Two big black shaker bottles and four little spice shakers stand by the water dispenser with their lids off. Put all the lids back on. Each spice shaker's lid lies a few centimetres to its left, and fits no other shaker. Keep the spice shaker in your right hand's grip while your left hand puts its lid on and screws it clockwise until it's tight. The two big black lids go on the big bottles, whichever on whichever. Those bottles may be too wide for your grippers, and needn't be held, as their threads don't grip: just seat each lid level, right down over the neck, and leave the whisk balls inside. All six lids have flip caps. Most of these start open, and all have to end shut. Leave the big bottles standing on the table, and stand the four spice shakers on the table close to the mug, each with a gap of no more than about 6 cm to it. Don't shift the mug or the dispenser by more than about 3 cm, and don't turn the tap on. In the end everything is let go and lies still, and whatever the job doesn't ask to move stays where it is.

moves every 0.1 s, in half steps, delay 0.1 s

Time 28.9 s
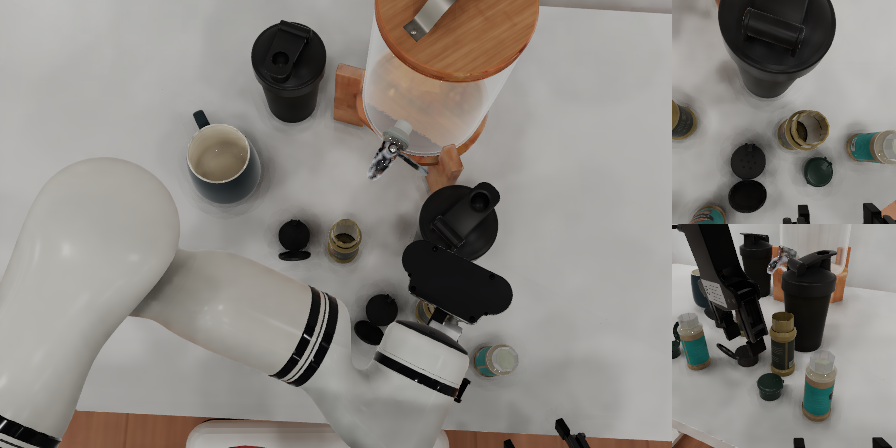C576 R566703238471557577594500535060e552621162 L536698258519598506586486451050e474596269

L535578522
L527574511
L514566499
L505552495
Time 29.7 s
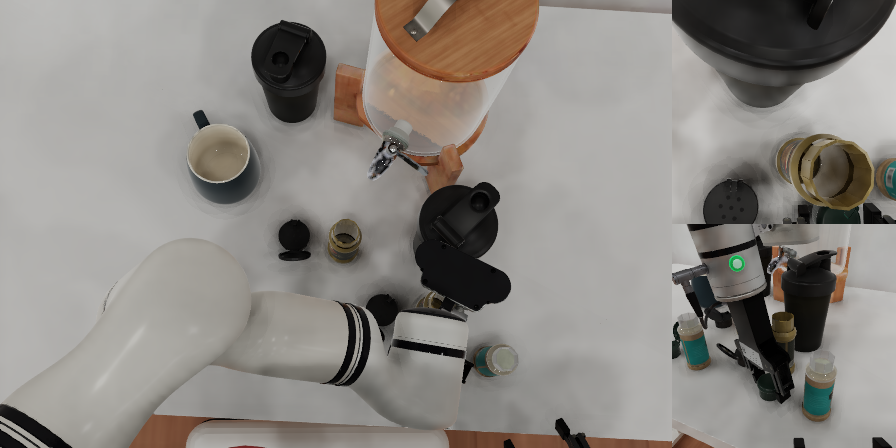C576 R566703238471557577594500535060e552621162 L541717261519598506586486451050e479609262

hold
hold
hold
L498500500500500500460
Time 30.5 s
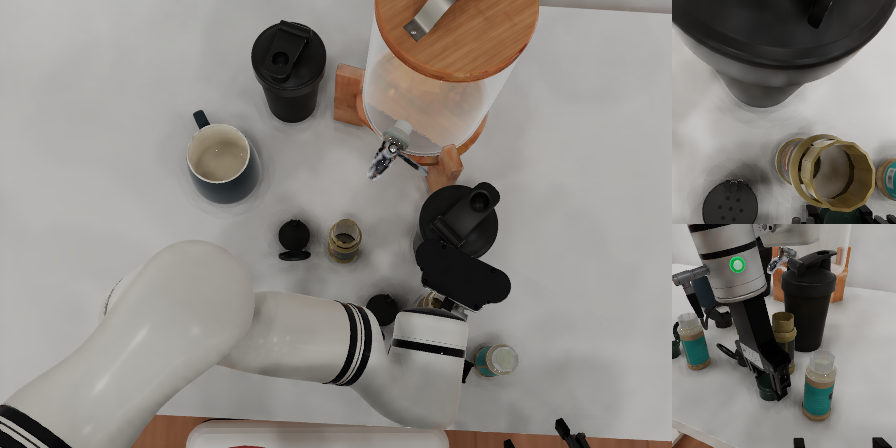C576 R566703238471557577594500535060e552622163 L541717262519598506586486451036e480608262

L500500500500500500465
R492508522 L500498500
R484518544 L500494500
R472526570 L500468500
R469534583e515522515 L500444500
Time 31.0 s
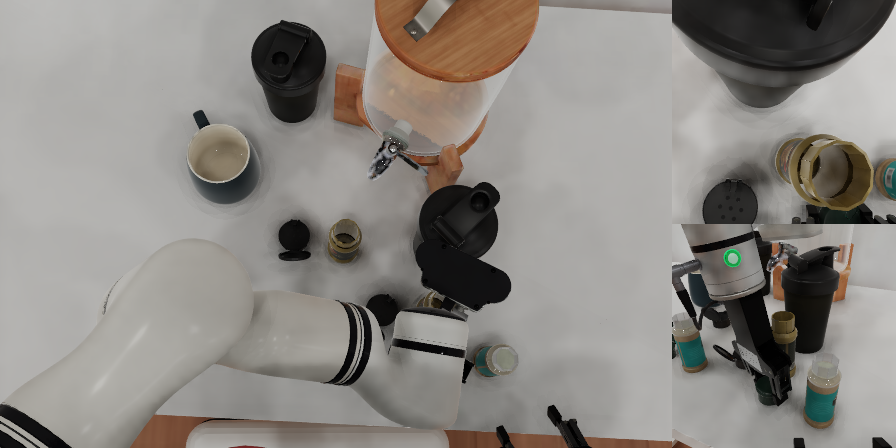C576 R564706243471557577594500535060e552624164 L541715261519598505586486451036e479607263

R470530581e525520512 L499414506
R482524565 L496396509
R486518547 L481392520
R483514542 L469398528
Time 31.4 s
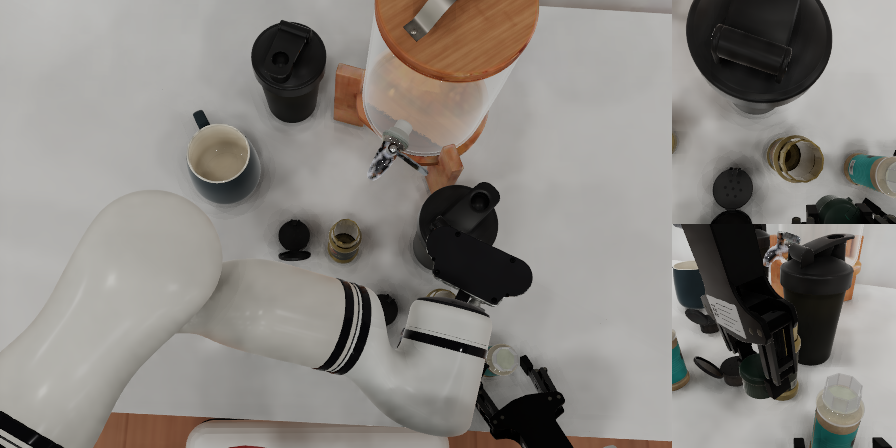C576 R559712259471557577594500535060e556628167 L540696261519598504586485451036e475594268

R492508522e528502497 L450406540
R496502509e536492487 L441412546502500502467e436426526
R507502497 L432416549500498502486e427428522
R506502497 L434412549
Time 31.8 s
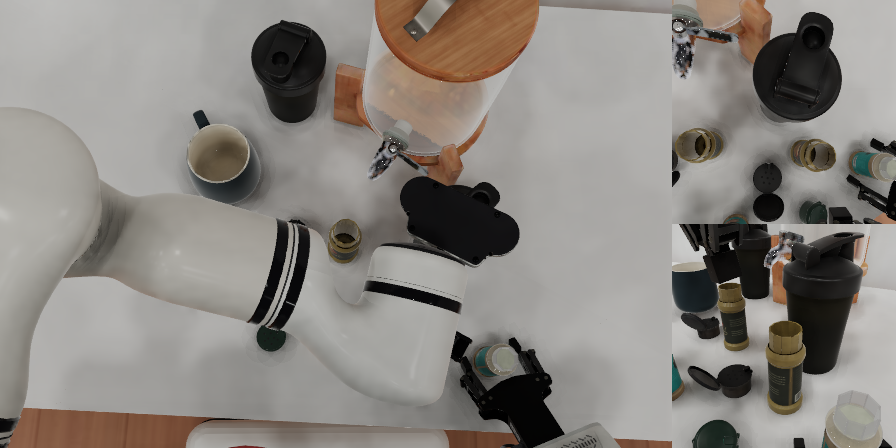C576 R557713261471557577594500535060e559629168 L531680267519598505585486450000e467583273

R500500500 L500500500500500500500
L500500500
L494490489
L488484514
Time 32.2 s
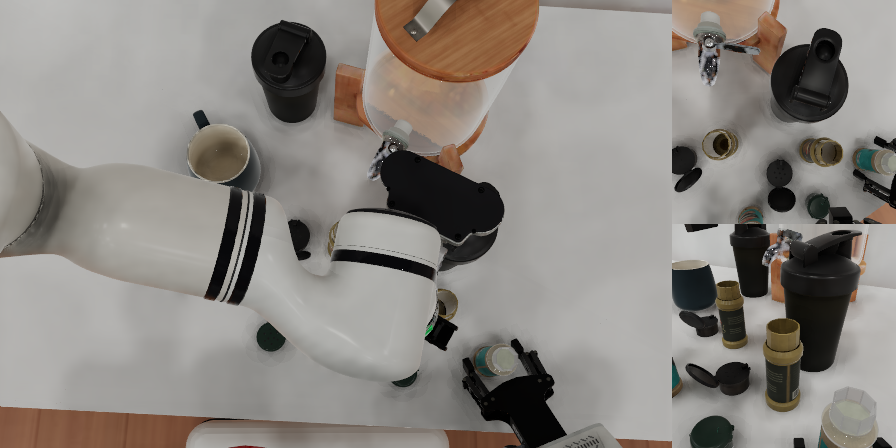C576 R558713261471557577594500535060e559629168 L527673270519598505585486450000e462578274

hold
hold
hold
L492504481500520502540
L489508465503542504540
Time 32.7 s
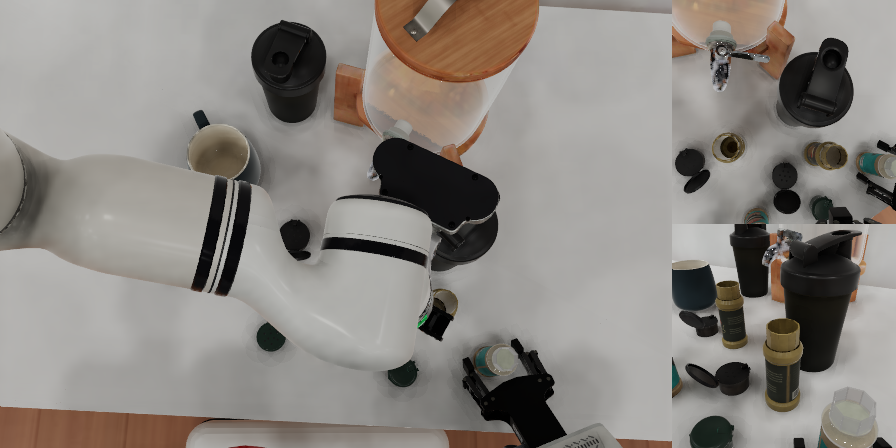C576 R558713261471557577594500535060e559629168 L526673269519598504582487445008e461578274

L489532463505562507540
L490554469507574507522
L495568472507576505509
L498574476509576504500
